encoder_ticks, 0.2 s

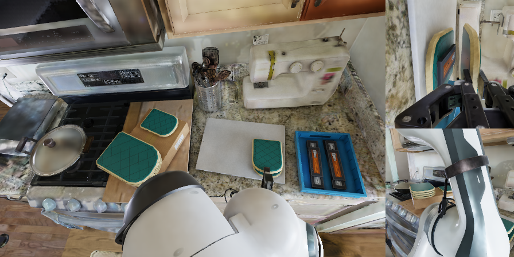R joints -48 27 -8 -145 131 105 -80, 432 -348 77, 97 -14 -20, 20 -4 98, 14. Camera 142 -205 847, 53 16 -83, 7 -99 -15
1499,2352,1953,400,3537,3242,1142,14

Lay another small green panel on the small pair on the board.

1499,2373,1957,405,3564,3236,1124,0
